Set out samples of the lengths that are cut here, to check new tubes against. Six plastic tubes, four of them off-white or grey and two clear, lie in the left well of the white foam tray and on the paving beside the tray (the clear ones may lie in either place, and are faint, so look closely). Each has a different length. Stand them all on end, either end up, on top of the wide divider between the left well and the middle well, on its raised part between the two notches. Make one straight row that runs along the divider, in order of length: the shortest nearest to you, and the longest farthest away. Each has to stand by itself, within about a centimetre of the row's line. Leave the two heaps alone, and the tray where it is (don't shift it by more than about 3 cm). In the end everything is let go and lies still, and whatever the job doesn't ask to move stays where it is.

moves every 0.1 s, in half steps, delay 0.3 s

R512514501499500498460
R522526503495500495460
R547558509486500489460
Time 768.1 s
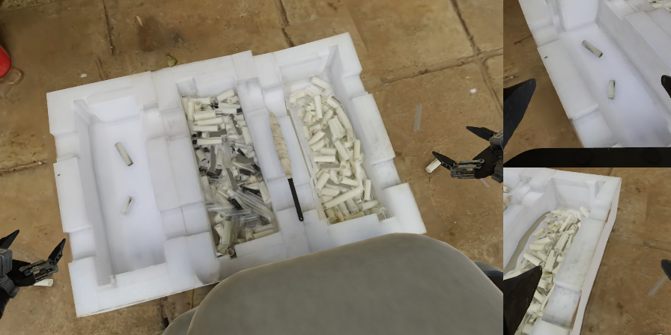C574 R605706329454559566582499557101e616664192 L385709278515560578598499482102e434669151

R568582516477500482467
R568592553472502477479
R556588587471502477489
R540576610472500477500e586468658
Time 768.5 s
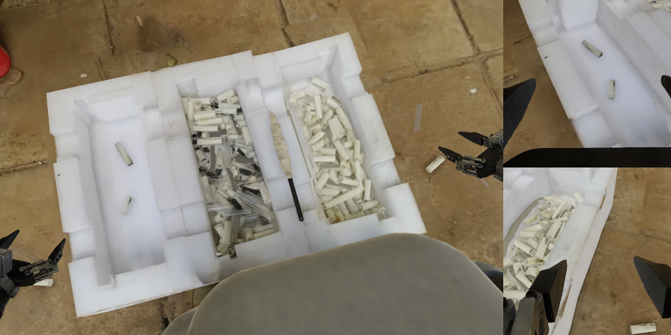C574 R611714330458566562581497558056e620662197 L385709278515560578598499482102e434669151

R539574616471500475500e575456673
R541574596469500474500
R547572579469502474500
R555572535471504475500
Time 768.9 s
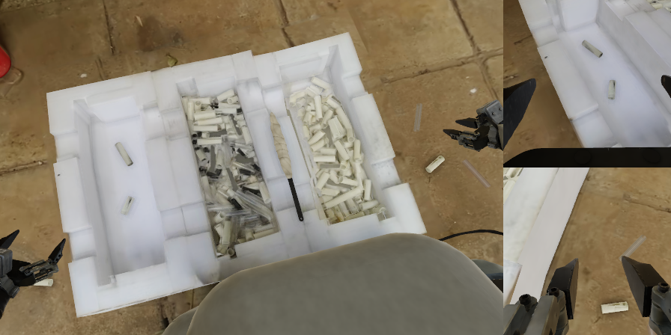C574 R621730348471583548581495558040e635657221 L385709278515560578598499482102e434669151

R562564506473504473500e521420605
R568564464473502475500
R582562437471502473500
R580566414473504475500
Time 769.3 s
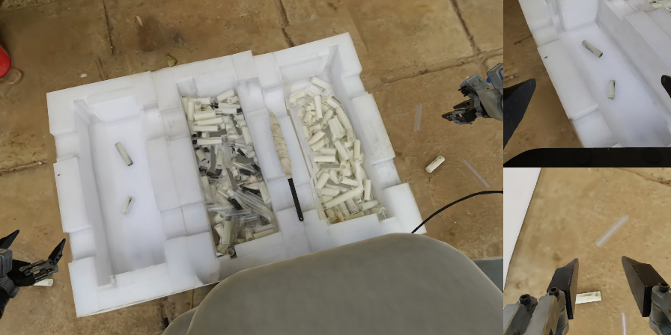C574 R629744361486594530581493558040e642649250 L385709278515560578598499482102e434669151

R586562403473502475500
R581562406474502478500
R576560421478502479500
R571558449480502481500
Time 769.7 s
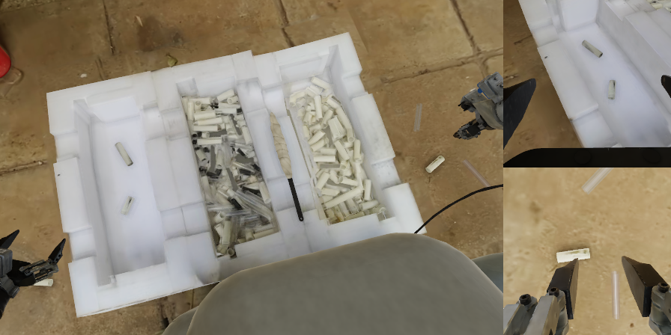C574 R644756348503599512581490558040e644634262 L385709278515560578598499482102e434669151

R566560470480502481500
R561558496483502484500
R563554504485502484500
R550540506492504490500
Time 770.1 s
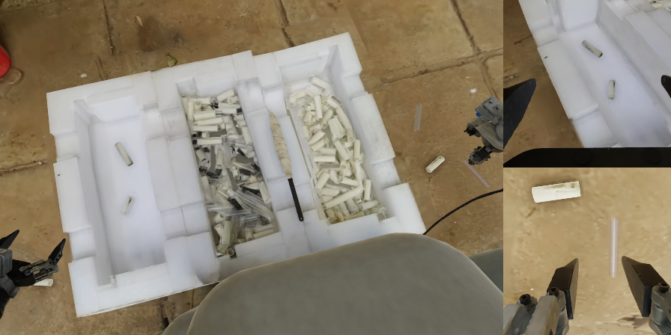C574 R658769334517599496580489559040e642633270 L385709278515560578598499482102e434669151

R536526504496504493500
R522510501
R508504500
hold
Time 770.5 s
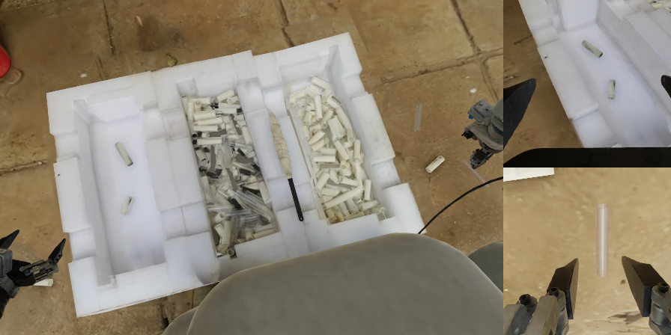C574 R667779334525596487580487559040e635642280 L385709278515560578598499482102e434669151

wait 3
R503514497
R508530494
R513548489
R520558486
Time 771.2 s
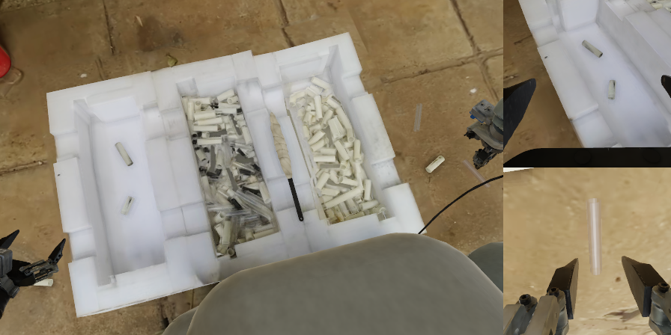C574 R668780334526596487580487558040e634645281 L385709278515560578598499482102e434669151

R520552486
R519544488
R518530494
R514524495
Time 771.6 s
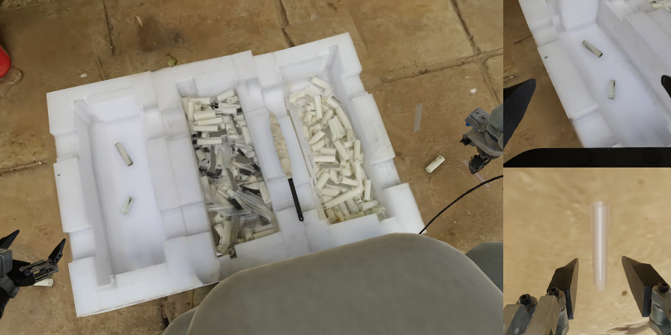C574 R670789333525596487580487559040e629651283 L385709278515560578598499482102e434669151

R513512499
R509508498
R504502499
hold
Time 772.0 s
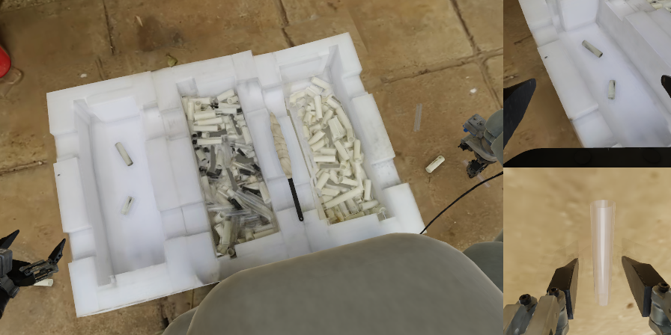C574 R672796332525596487580487559040e625658285 L385709278515560578598499482102e434669151

hold
hold
hold
R500500498500500500460
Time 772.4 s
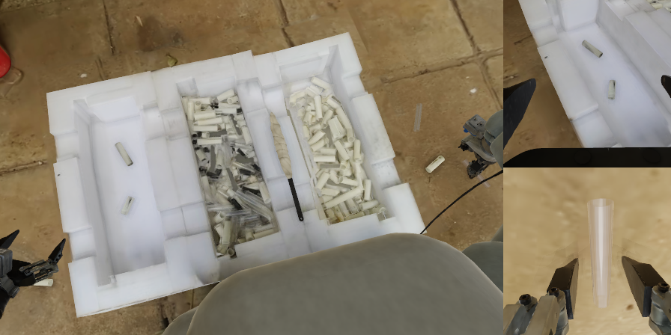C574 R673796332526596487580487558040e623659285 L385709278515560578598499482102e434669151

R500500500500500500460
R502500500500500500471
R502498500500500500483
R500500502500500500483
R498500501500500500483
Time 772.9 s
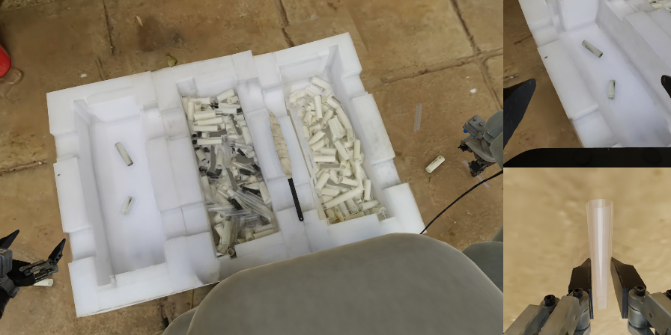C574 R673796331526596487580487559017e624659285 L385709278515560578598499482102e434669151

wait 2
R500494502
R498490501
R493470504
R486454507
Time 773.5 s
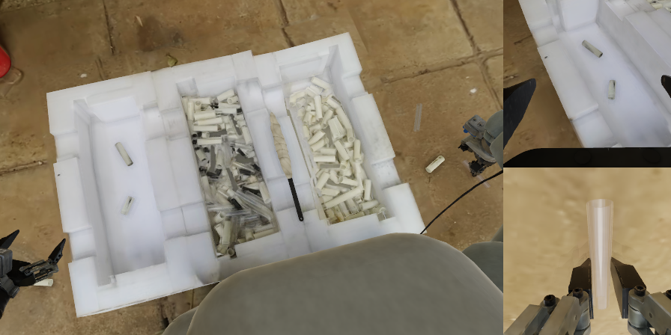C574 R672796331526596486580487558017e625658285 L385709278515560578598499482102e434669151

R458428511510494509490
R432410511519490517490
R409402503522486521490
R387410500523484524490
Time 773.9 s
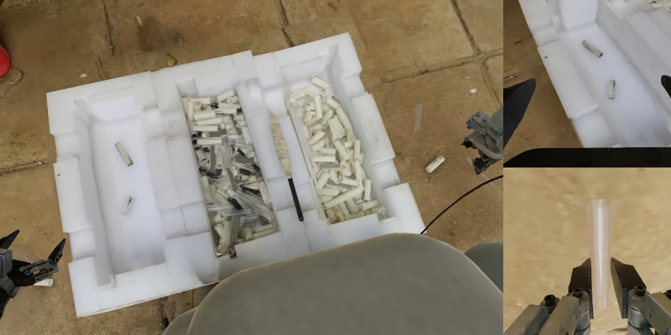C574 R671789332526596488580486558017e630651281 L385709278515560578598499482102e434669151

R378412496524482528490
R384408494526480529490
R390406495526480529490
R389408491526480529490
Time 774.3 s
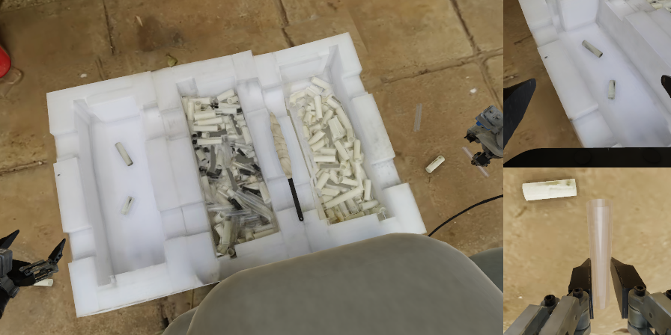C574 R656770334512599506578487562017e643629268 L385709278515560578598499482102e434669151

R391408491526482531490
R396410488526482531490
R398412489524480530490
R398412487523480532490
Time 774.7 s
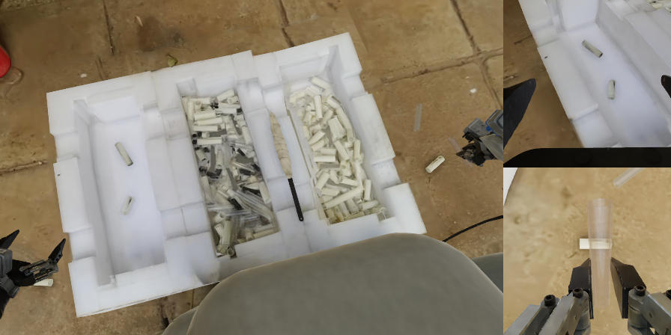C574 R635750335490596527571488569017e647608258 L385709278515560578598499482102e434669151

R394418490521482532490
R392424489519482531490
R376440494519480531490
R372456493517480531490
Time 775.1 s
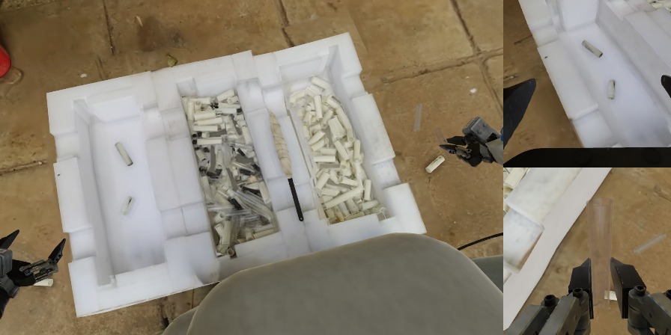C574 R614731335465584540564490576017e646595251 L385709278515560578598499482102e434669151

R362476493515480532490
R358488494514482530490
R356498493512482527490
R356498491510480527490
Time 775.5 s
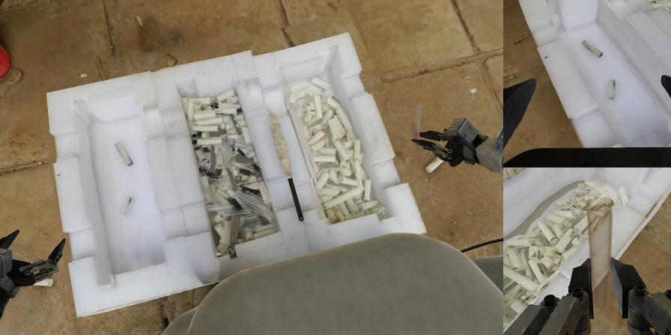C574 R590719334442568545555492583017e645594251 L385709278515560578598499482102e434669151

R357498495508480527490
R359498498509482525490
R358498500507484522490
R357498497504482519490
